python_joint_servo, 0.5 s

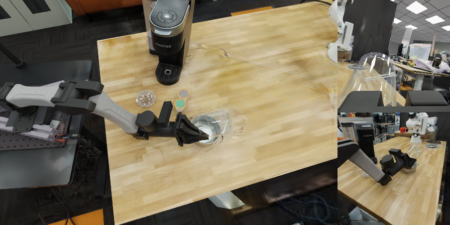R joints -14 167 110 77 -2 -12, 681 -177 99, 92 -21 34, -29 -94 21, 6. Camera 542 -358 664, 3 45 -89, 100 -7 -1
arm.servo_j([-0.247, 2.923, 1.913, 1.351, -0.027, -0.217])
arm.gripper.move(0.006)

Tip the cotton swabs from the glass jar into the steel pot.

arm.servo_j([-0.249, 2.914, 1.926, 1.402, -0.056, -0.235])
arm.gripper.move(0.000)
